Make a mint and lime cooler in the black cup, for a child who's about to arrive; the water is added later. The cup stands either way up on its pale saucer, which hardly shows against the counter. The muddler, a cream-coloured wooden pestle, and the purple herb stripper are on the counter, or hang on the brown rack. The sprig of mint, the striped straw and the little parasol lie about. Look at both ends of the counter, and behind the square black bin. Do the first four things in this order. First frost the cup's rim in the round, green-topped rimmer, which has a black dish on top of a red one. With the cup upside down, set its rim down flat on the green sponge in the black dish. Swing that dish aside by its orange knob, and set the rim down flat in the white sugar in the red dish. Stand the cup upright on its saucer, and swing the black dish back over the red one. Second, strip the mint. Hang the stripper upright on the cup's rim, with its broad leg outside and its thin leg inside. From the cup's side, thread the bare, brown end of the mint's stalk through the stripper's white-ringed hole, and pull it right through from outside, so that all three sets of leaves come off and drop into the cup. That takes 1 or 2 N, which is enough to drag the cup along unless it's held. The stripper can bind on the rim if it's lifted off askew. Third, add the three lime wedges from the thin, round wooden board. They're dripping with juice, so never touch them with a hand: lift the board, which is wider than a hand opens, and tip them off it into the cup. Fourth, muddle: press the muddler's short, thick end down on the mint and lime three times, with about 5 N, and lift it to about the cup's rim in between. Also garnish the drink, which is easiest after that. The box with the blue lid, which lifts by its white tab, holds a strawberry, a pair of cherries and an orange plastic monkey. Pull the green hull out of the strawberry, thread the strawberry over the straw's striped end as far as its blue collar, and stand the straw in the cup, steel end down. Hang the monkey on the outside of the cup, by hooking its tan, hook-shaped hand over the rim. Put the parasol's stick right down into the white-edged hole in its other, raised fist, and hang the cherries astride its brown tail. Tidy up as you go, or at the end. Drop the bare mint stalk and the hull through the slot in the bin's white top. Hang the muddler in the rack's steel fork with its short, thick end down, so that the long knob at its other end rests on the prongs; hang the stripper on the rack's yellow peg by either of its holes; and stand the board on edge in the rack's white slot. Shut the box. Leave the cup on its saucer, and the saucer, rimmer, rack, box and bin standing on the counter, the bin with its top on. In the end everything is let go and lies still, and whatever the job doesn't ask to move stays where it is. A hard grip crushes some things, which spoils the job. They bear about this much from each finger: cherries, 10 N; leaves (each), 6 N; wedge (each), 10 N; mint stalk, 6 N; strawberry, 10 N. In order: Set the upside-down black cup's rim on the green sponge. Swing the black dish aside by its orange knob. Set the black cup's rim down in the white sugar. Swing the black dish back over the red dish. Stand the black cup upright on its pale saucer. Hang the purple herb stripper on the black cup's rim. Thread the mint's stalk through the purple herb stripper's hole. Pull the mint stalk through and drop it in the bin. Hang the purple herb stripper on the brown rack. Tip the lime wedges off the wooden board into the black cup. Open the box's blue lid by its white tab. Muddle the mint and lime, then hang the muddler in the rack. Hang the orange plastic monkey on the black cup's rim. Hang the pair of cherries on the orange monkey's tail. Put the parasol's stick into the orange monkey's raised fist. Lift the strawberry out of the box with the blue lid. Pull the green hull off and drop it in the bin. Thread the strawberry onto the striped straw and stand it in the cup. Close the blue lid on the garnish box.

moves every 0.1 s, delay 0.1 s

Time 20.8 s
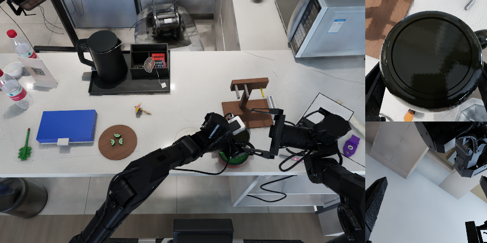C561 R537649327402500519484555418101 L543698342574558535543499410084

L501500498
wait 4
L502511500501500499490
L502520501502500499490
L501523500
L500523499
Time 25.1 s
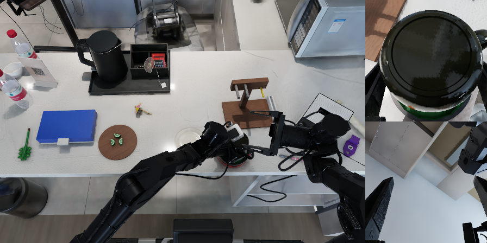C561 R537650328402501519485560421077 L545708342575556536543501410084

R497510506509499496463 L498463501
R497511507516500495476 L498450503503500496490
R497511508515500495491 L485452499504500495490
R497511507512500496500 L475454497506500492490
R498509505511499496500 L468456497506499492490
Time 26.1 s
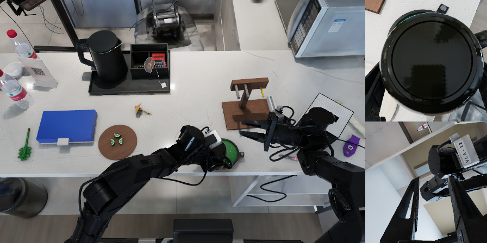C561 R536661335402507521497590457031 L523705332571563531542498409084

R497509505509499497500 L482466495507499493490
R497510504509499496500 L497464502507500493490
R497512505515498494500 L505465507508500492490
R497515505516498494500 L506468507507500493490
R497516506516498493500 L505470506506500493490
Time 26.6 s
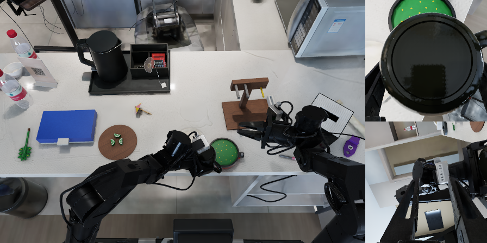C561 R536667337403510522506598479031 L515704328571563532543498410084

R497517505517497493500 L505470506506500493490
R497516505516496493500 L504476505505500494490
R497517504516496493500 L502486503503500497490
R497516504516497493500 L501494501
R497516504516496493500 L501498501
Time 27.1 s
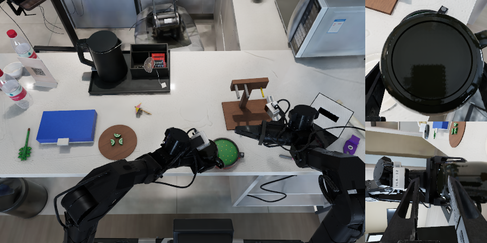C561 R535676340404517522520597515031 L517697330574557535543500410084

R497516503516495493500
R497516503516495493500
R497516503516495493500
R497517502516495494500
R497517502516495494500
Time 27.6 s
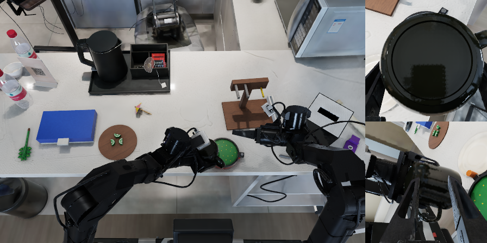C561 R535685341405523520530584546031 L517697330574557535543501410084

R497517501516494493500
R497517500515494493500
R497517500515494493500
R498517500515493493500
R498516499515492494500
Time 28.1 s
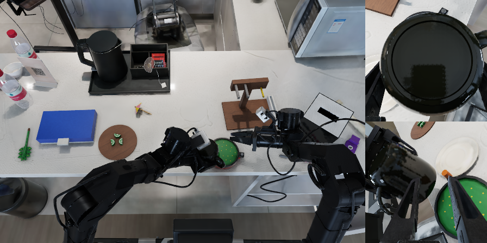C561 R535694342406529518533561572031 L517697330574557535543501410084

R498516500515493494500
R497516499515493494500
R497516498515492494500
R498516498515491494500
R498516498515491494500
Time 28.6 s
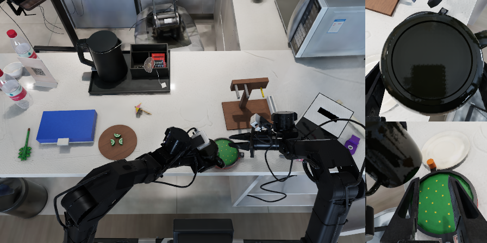C561 R535701341407534515528536589031 L517697330574557535543501410084

R498510499508495497500
R497508499506496498500
R498508499509494497500
R498509498509494497500
R498506499506496498500
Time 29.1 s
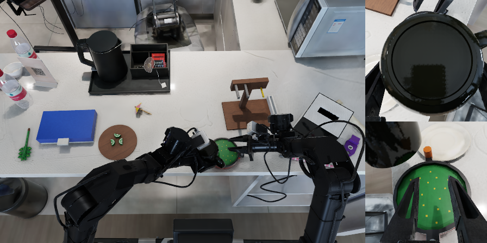C561 R535708340408538512518514597031 L517697330574557535543501410084

R498505499505496498500
R498506498506496498500
R498507498507495498500
R498506498506496498500
R497504499
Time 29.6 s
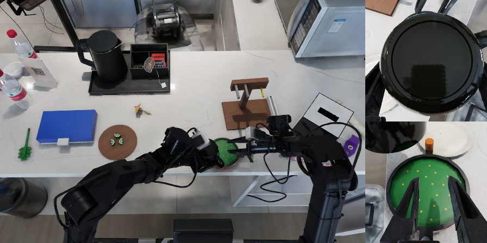C561 R535711340409540510512501599031 L517697330574557535543501410084

R497500500
R498499500
hold
R498499500
hold
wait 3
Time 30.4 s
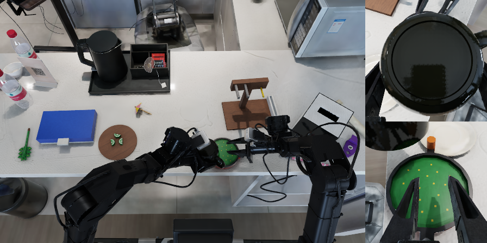C561 R534711339409541509511501599031 L517697330574557535543501410084

hold
R515499500 L510501505500499501490
R530498501 L520502511499499503490
R527498503 L518503509
R523497502 L520504508499500502490
R519496498 L521504509498500503490
R521496500 L522502510
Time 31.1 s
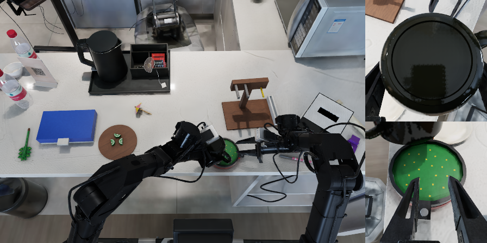C561 R543710339409541509509499600031 L523697335572560535544501410084

R518496500 L519502508500499502490
R512498500 L512504504
R506499501 L511503501
R502500500 L510502501499500501490
L510501502
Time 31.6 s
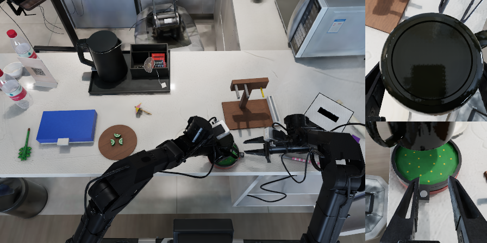C561 R549709339409541509510500599031 L530697338570561536544501410084

L509500502500500502490
L509501501
L509501501
L508501501
L505501500
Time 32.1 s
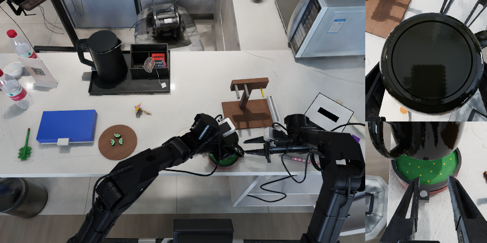C561 R549709339409541509510500599031 L534697340569563535544502410084

L503501499
L502500498
L502500498
L502499498
L501499498
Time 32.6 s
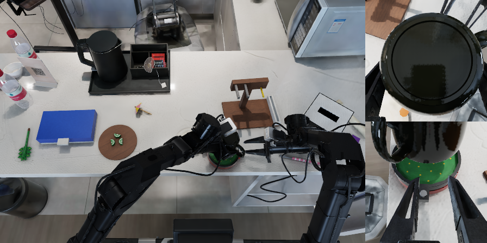C561 R549709339409541510510500599031 L534698340569563535544502410084

hold
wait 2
L499512500
L498521501499500499490
L498524500
L498523500
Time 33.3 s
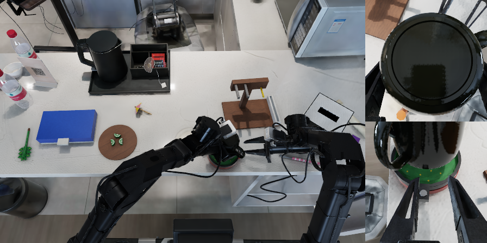C561 R549709339409541510510500599031 L535702340570562536544502410084

L499519501
L499515501
L498513501
L497511500499500501490
L497510500498500501490
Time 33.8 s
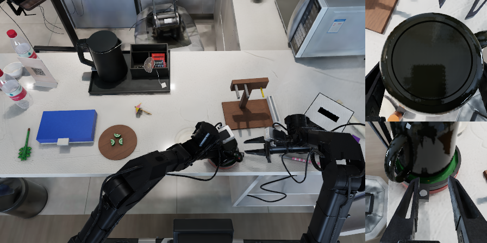C561 R549709339409541510510500599031 L535708339570563535544502410084

L496511500498500502490
L495513500497499503490
L494515499497499504490
L495514499497499503490
L495513500498500503490
L495512500498500503490
L495512500498500503490
L495512500498500503490
L495512500498499503490
L496511500498499502490
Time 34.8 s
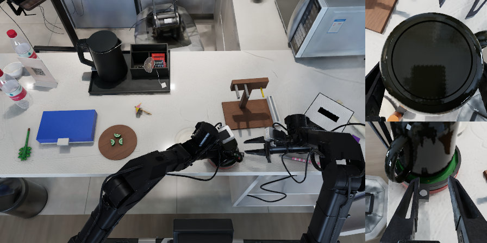C561 R549709339409541510510500599031 L535709339570563535544501410084

L496510500
L496510500
L496509499
L497509499
L497509499
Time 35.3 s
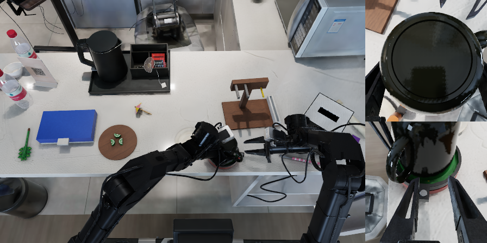C561 R549709339409541510510500599031 L535709340570562535544501410084

L497508499
L497508499
L497507499
L497507499
L497507499
L497507499
L497507499
L497507499
L497507499
L497507499
L500492500500500500490
L502478502501500498490
L503473502502500497490
L503462502503501496490
L504450501504501495490
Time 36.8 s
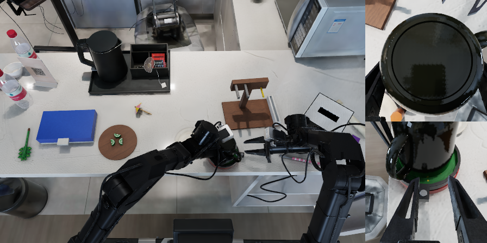C561 R549709339409541510510500599031 L533709339568566534544500410084

R490502502499500499500 L492451497505501494490
R479504503498499498500 L482453493507501492490
R475504502499498497500 L478456492507501492490
R470503502499498497500 L479459489507502492490
R469502503499499498500 L479463489507501493490
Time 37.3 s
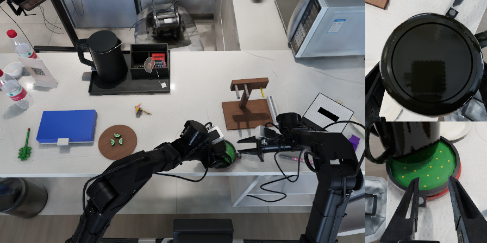C561 R544710340410543508511503599031 L524705335566568531544499410084

R470500502500499498500 L481466491507500493490
R477501501 L488467493507501492490
R487500500 L498468498507502492490
R489499500 L501468499507502492490
R489499501500501499500 L502469498507502492490
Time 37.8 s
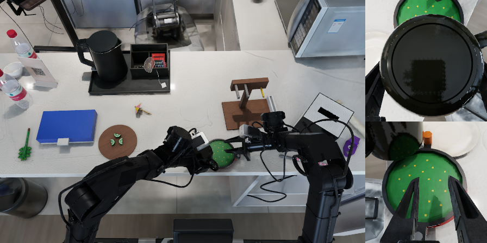C561 R532711340411546507511506599031 L512704330565569532545499411084

R487498500 L501470497507502493490
R489498499 L502469498507502493490
R491498500500500500500 L504469499507502492490
R492498501 L504469500507502492490
R492498501 L504470500507502492490
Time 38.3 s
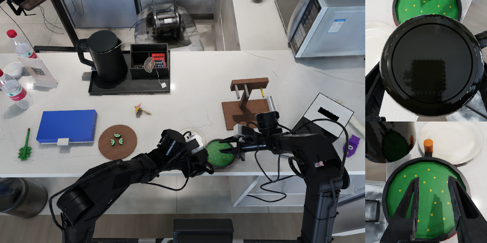C561 R527711340412547507512507599031 L508704327565569532545499411084

R491498501 L504471500507502492490
R494498501 L507470501507502492490
R497498501 L509470503507502493490
R499499501 L511470504507502493490
L511471504507502493490
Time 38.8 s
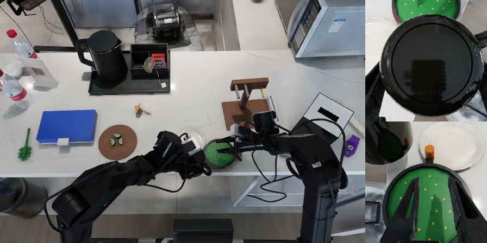C561 R525711340412547507512507599031 L506704326566568532545499410084

R499499501 L511471504507502493490
L511471504507502493490
L509476503505501494490
L505487501503501496490
L503495499
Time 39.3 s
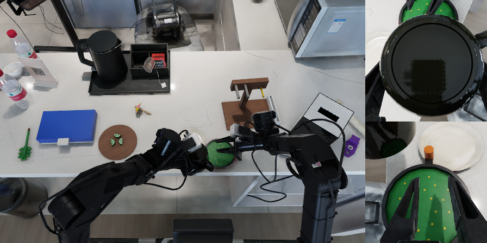C561 R525711340412547507512507599031 L508698327569563535544501410084

hold
hold
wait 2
R490506500500502501500 L498498494
R479512499500504501500 L497496487500499500490
R483510495 L498496490
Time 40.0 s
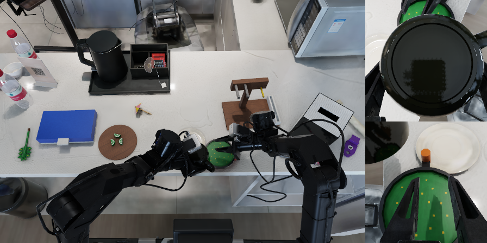C561 R522711341412546510515506599031 L508697326570562535543501410084

R485511495500501500500 L500496496
R486510500501503500500 L499498501
R483510498501502501500
R486510496
R491508498
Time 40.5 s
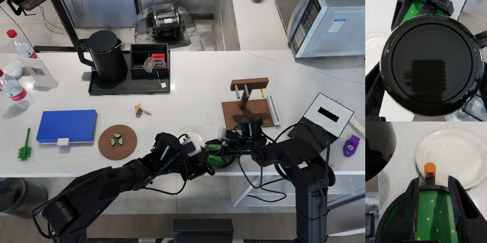C561 R514715340412545515519505598031 L508696324570562535543501410084

R493506500
R493505501
R493505501
R493504502500501500500
R493504502
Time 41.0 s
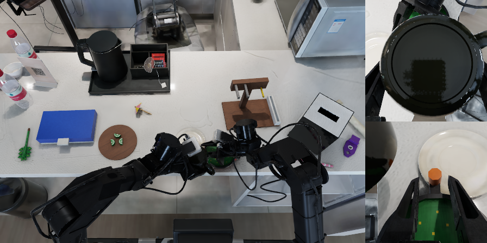C561 R511718340412545515519505598031 L508696324570562535544501410084

R493503501
R496503501
R499501501
R500500502
hold
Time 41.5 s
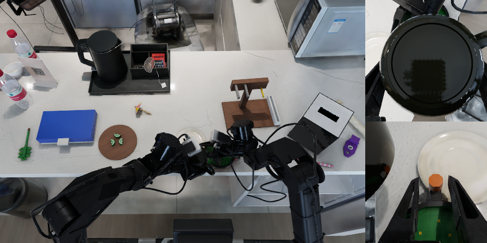C561 R509719340412545515520505598031 L508696324570562535544501410084

R500501501500500500479
R500501501500500500479
R500501501500500500489
hold
hold
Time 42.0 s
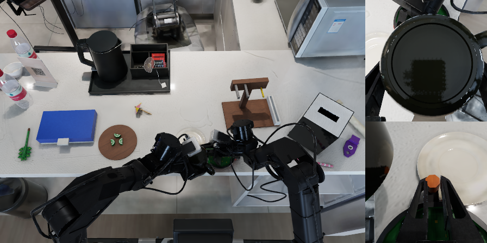C561 R509719341412545515520505598015 L508696324570562535544501410084

hold
R507500500500497500506
R513498499501495501500
R518499501500496500500
R521500503499497500500
R514500503
R513500503499499500500
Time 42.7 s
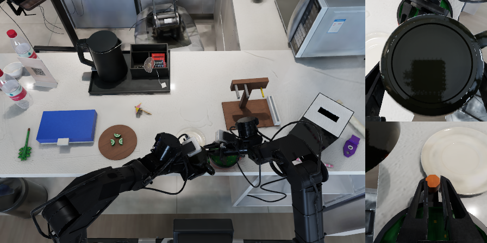C561 R513719340411544508511504599014 L508696324570562535544501410084

R512500500499497500500
R513500501499498500500
R509499502
R508500502499500500500
R509500501499498500500
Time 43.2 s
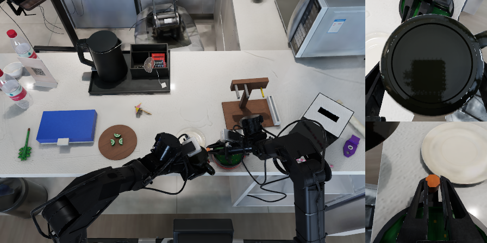C561 R517719340410544503506504600014 L508696324570562535544501410084

R512500501
R512500502499499499500
R509500502
R505499502
R503499501
